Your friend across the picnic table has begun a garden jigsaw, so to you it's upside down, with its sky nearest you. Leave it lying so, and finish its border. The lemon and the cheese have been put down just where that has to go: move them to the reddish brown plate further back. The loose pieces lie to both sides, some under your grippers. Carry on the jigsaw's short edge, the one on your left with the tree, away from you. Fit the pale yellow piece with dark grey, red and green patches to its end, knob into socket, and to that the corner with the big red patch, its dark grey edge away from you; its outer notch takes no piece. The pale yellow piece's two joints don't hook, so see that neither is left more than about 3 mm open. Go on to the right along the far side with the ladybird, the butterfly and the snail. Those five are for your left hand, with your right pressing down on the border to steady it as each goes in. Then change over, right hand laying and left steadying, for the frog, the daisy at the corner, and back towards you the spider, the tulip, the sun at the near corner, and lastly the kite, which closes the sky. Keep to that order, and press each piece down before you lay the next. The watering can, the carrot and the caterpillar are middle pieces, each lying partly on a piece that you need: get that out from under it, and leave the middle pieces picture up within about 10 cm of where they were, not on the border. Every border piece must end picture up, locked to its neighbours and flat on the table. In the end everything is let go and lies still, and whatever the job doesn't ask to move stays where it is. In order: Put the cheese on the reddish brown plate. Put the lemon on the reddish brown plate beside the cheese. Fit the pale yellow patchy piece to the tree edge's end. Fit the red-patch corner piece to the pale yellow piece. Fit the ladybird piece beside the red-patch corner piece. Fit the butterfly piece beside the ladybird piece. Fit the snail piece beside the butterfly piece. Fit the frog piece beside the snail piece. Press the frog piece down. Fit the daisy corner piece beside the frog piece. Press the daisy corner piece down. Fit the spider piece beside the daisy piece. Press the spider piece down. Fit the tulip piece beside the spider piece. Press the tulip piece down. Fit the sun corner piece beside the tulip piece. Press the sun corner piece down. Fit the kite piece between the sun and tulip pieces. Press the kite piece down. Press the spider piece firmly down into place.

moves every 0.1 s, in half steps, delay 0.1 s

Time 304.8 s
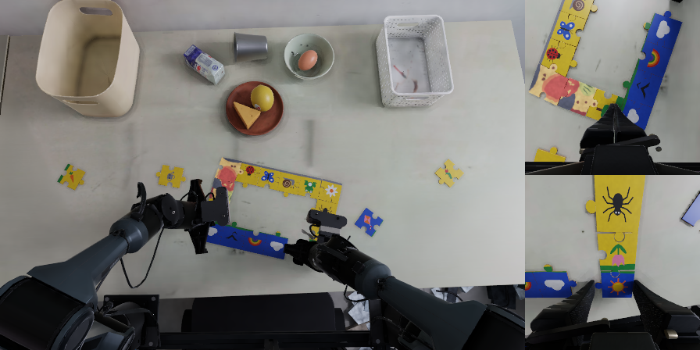C578 R530706245499600499597501478061 L471706268535593505510501400000

L496508493
L494508494
L494508494
L494508494
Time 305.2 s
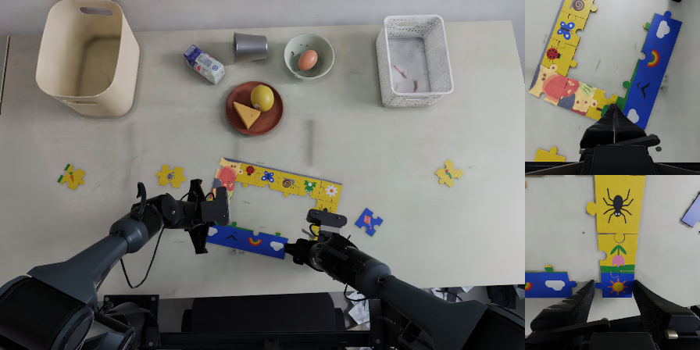C578 R530706245499600499597501477061 L471706268535593505510501400000

L496508493
L496508493
R500500497 L496508493
L496508493
R500502497 L496508493
R500502494 L494508494
R500500494 L494508494
R500502494 L494508494
R501502496 L496508493
R501500496 L496508493
R501502496 L496508493
R501502496 L496508493
R501500496 L494508494
R501500496 L494508494
L494508494
L496508493
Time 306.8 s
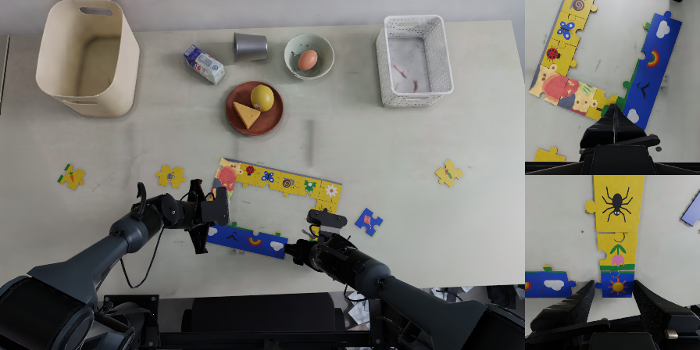C578 R530706245499600499597501477061 L471706268535593505510501400000

L496508493
L496508493
L496508493
L496508493
L494508494
L494508494
R499500501500500500490 L496508493
L496508493
R499500501500500500510 L494508494
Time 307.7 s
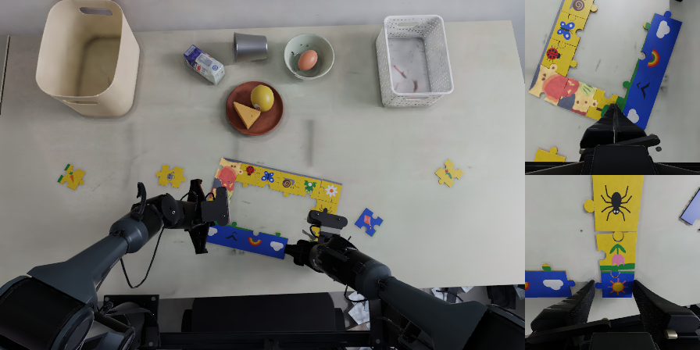C578 R530706244499600499597501477061 L471706268535593505510501400000

R499500501500500500510 L494508494
R499500501500500500506 L496508493
L496508493
L496508493
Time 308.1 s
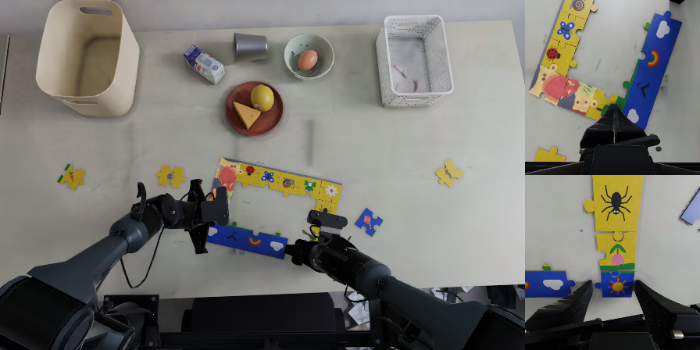C578 R530706244499600499597501477069 L471706268535593505510501400000

L494508494
R499478501 L494508494
R500458500 L496508493
R506464503 L496508493
R514480506 L496508493
R513498504499500499460 L494508494
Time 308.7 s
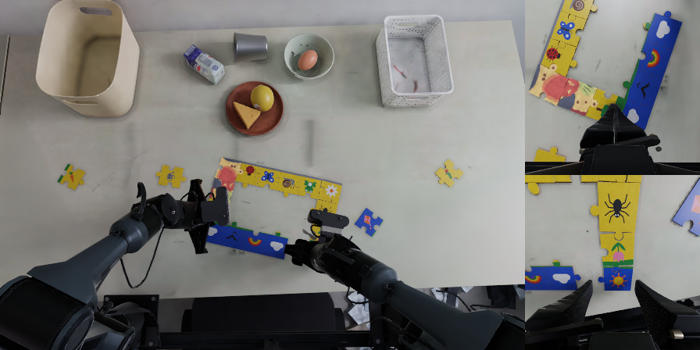C578 R530702245498600499597501477069 L471706268535593505510501400000

R510508504500498500460 L494508494
R507514501500498500462 L496508493
R506520500500498500481 L496508493
R504518501499500499493 L496508493
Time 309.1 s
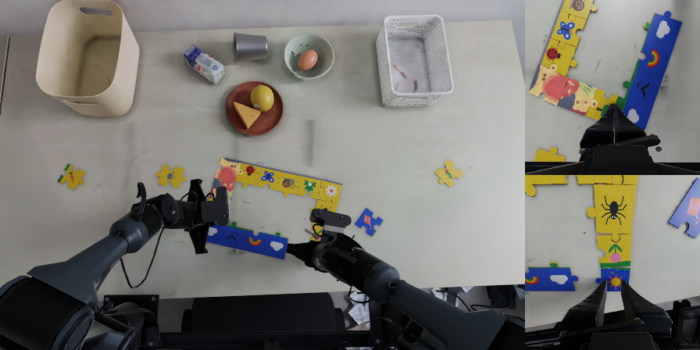C578 R531702245499600499597501478020 L471706268535593505510501400000

R504512501 L494508494
R504508501 L494508494
R504504501 L496508493
R504504501 L496508493
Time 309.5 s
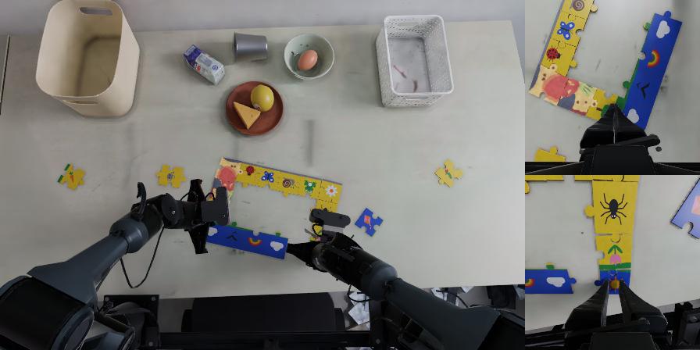C578 R531703245499600499598501478016 L471706268535593505510501400000

R503504500 L496508493
R501510501 L496508493
R501514501 L494508494
R503516500 L494508494
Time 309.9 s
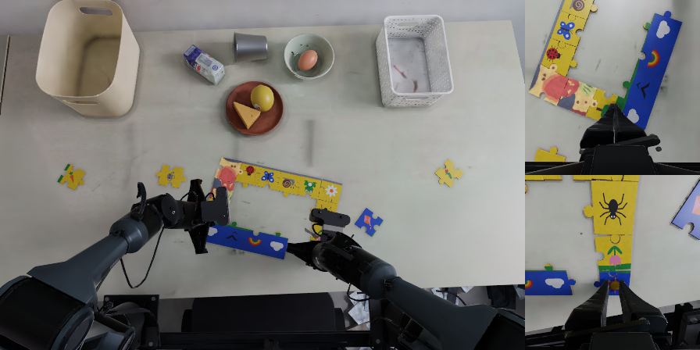C578 R532704245499600498598500478016 L471706268535593505510501400000

R504518496 L494508494
R504512496 L496508493
R503510497 L496508493
R503510497 L496508493
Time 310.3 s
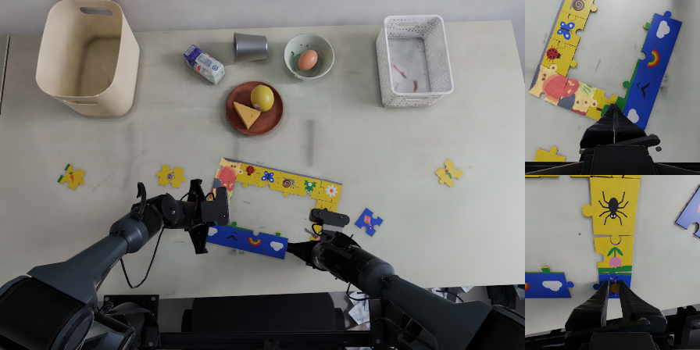C578 R532705245499600499597501478016 L471706268535593505510501400000

R503510497 L496508493
R503510497 L496508493
R503510497 L494508494
R503510497 L494508494
R503510497 L494508494
R503510497 L496508493
R503510497 L496508493
R504510496 L496508493
R503510497 L496508493
R503510497 L494508494
R503510497 L494508494
R504484496 L496508493
R506458497 L496508493
R507460496 L496508493
R503466497 L494508494
R525476514501512499540 L494508494
R548478531503524500540 L496508493
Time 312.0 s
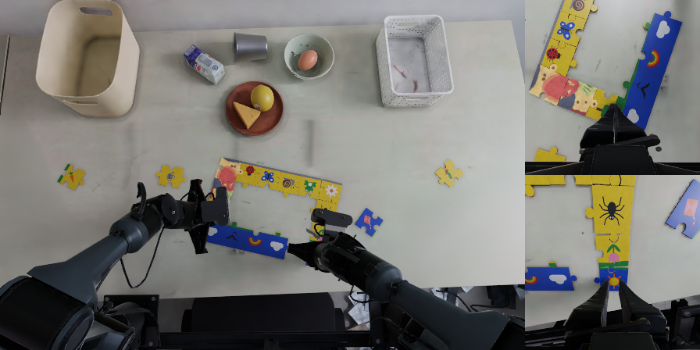C578 R532701245499600498597501477023 L471706268535593505510501400000

R568484543501528499534 L496508493
R579492543500526497515 L496508493
R583496541501522496505 L494508494
R561496527501512496500 L494508494
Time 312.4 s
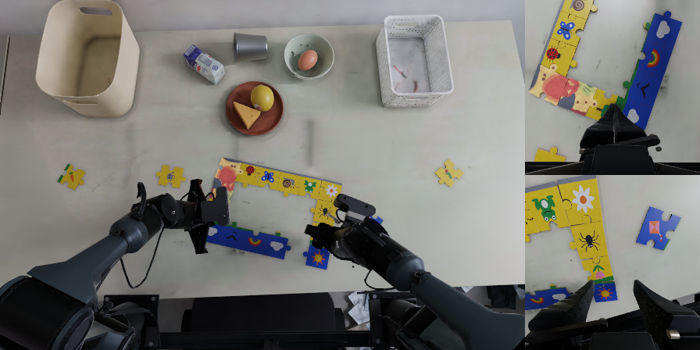C578 R542699253498600499592502461064 L471706268535593505510501400000

R558496527501512496500 L494508494
R561496530501514499500 L496508493
R563496533501514499500 L496508493
R555496527500512497500 L496508493
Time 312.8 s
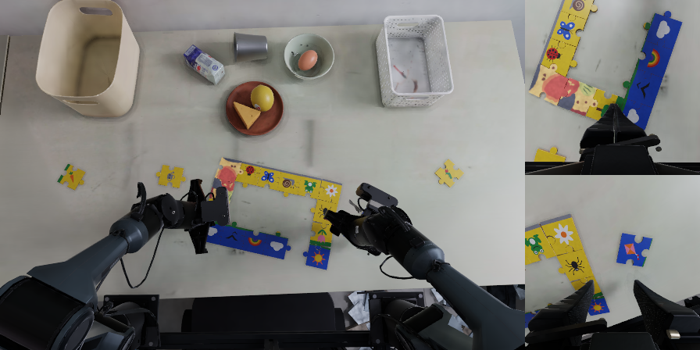C578 R552699258498600500587502451064 L471706268535593505510501400000

R538496519500506497500 L496508493
R530500516500506497500 L496508493
R527502516500508497500 L494508494
R524502516500508497500 L494508494
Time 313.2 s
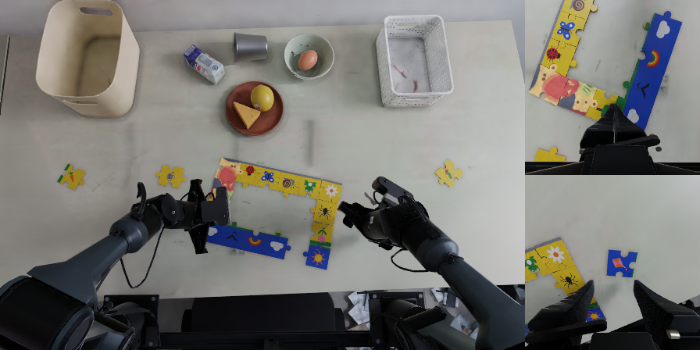C578 R558699261498600500584501446064 L471706268535593505510501400000

R521502516501506499500 L494508494
R518502516503506497500 L496508493
R518502516503506497500 L496508493
R517502517503506497500 L496508493
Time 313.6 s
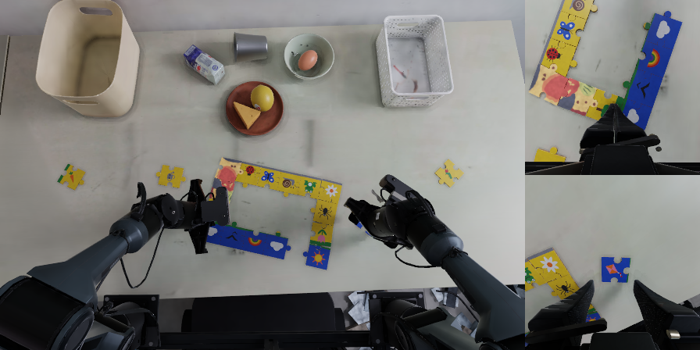C578 R561700262499600499581500442064 L471706268535593505510501400000

R517500517503506500500 L496508493
R511498514 L494508494
R506498511 L494508494
R501498510 L494508494
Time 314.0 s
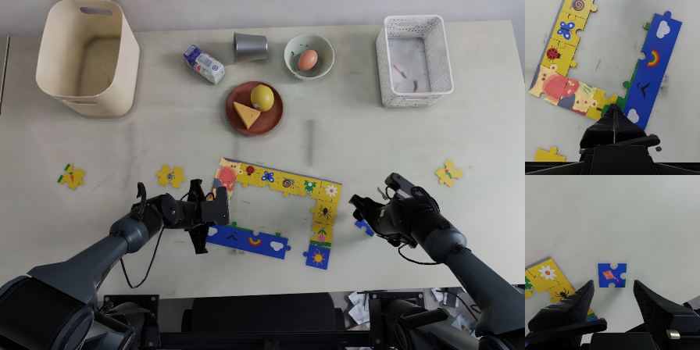C578 R564701263499600499579500439064 L471706268535593505510501400000

R500498508 L496508493
R500496508 L496508493
R500496508 L496508493
R500498506 L496508493
R501498504 L494508494
L494508494
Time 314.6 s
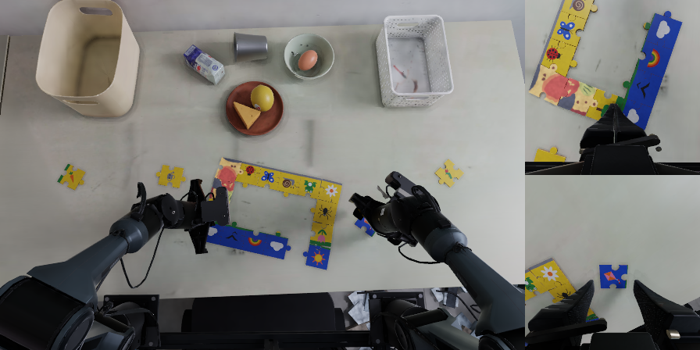C578 R564701264499600500579501439064 L471706268535593505510501400000

L494508494
L496508493
L496508493
L496508493
R500510500 L496508493
R500522500 L494508494
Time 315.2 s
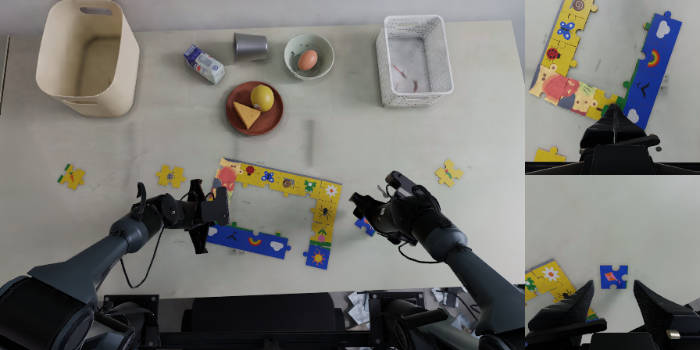C578 R564701265499600500579501439064 L471706268535593505510501400000

R500526500 L494508494
R501528496 L496508493
R501524493497500497500 L496508493
R501522493 L496508493
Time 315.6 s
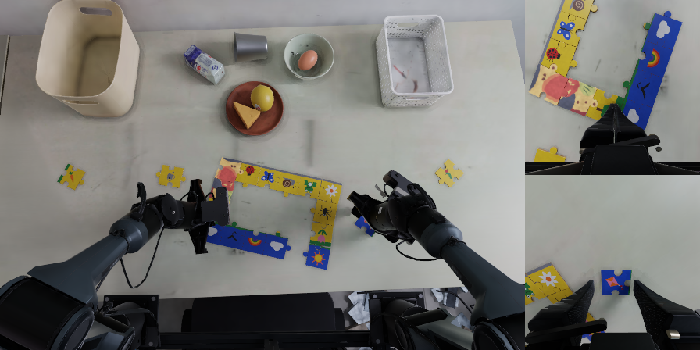C578 R563704266499600501579501439064 L471706268535593505510501400000

R501516493 L494508494
R500514492 L494508494
R500510492 L494508494
R500508489 L496508493
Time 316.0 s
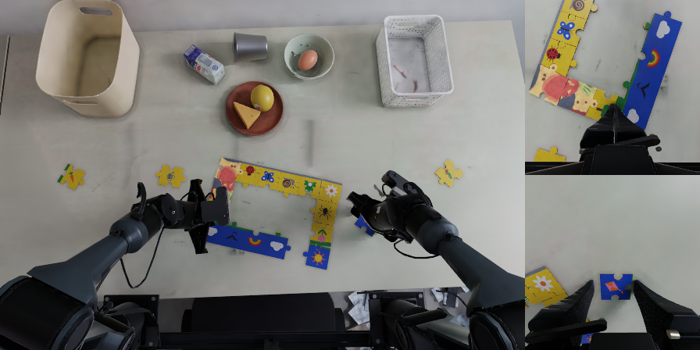C578 R564706266500600501579501439064 L471706268535593505510501400000

R501506490 L496508493
R501506490 L496508493
R500506489497502500495 L494508494
R499506490497502500495 L494508494
R500506489497500500495 L496508493
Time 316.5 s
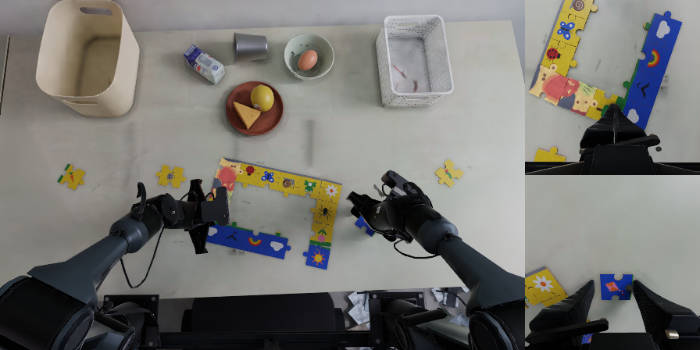C578 R564706266500600501579501439061 L471706268535593505510501400000

R500506489496502499495 L496508493
R500506489496502499495 L496508493
R501506487496502499495 L494508494
R503504489496500499495 L494508494
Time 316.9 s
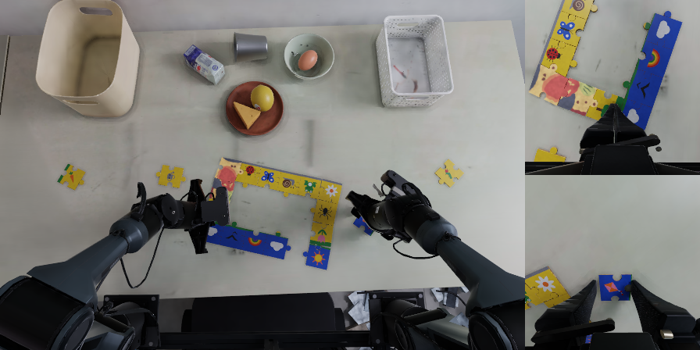C578 R563706267500600502579502439055 L471706268535593505510501400000

R504504490496500499495 L494508494
R506504489494500500495 L496508493
R506504489494500500495 L496508493
R506504489496500499495 L496508493
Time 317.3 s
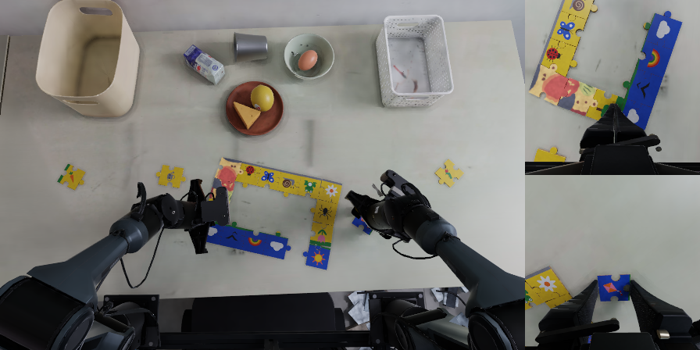C578 R563706267499600503579502439050 L471706268535593505510501400000

R506504489496500499495 L496508493
R506504489494500500509 L494508494
R503504492 L494508494
R503490492 L496508493
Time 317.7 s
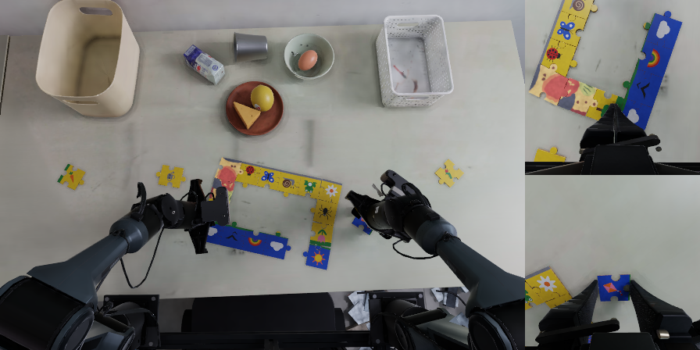C578 R563706267499600503579502439050 L471706268535593505510501400000

R503476492499500499500 L496508493
R503466489 L496508493
R501454496 L494508494
R497458511507500501500 L494508494
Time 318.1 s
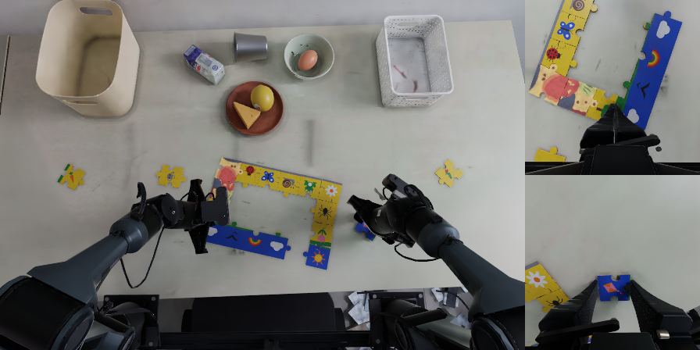C578 R564705263500600498579498439050 L471706268535593505510501400000

R496468521508500503500 L496508493
R493476527511500503500 L496508493
R493480530511500503500 L496508493
R491480528511500503500 L494508494
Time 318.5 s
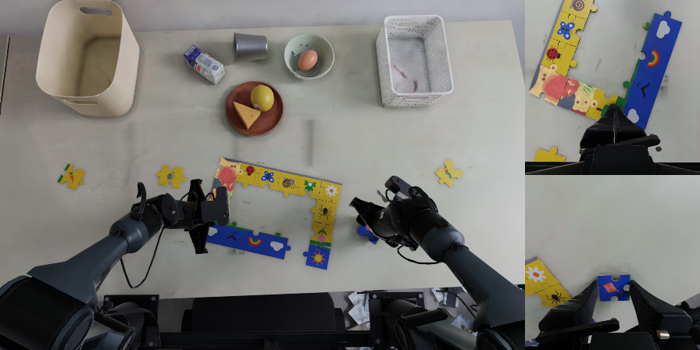C578 R565703261501600496579497438050 L471706268535593505510501400000

R491480528511500503500 L494508494
R494484523510500501500 L494508494
R496490513 L496508493
R497496506 L496508493
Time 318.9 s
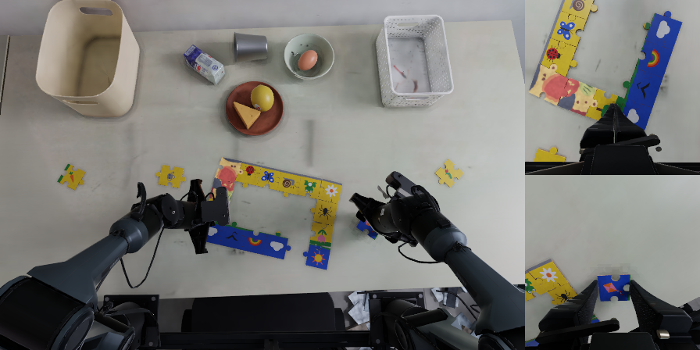C578 R564701264500600500579500438050 L471706268535593505510501400000

L496508493
L496508493
L494508494
L494508494
R492494497500482500500 L494508494
R484488496500466500500 L496508493
R472490491500454500500 L496508493
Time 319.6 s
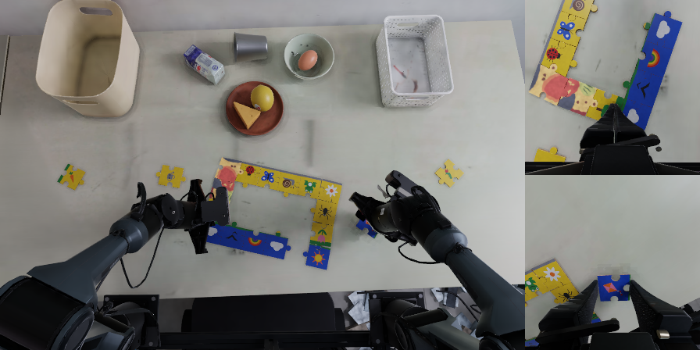C578 R563700265500600501581501441050 L471706268535593505510501400000

R463494486499450499500 L496508493
R459498484499450499500 L496508493
R459500484499450499500 L494508494
R460500483499450499500 L494508494
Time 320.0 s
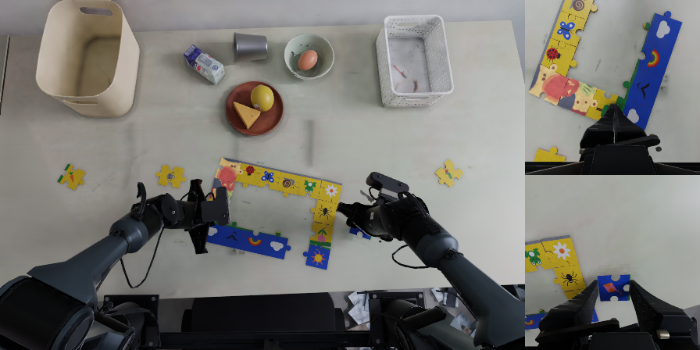C578 R558699263499600502592501461050 L471706268535593505510501400000

R460500483499450499500 L496508493
R460500483499450499500 L496508493
R460500483499450499500 L496508493
R460502483499450499500 L494508494
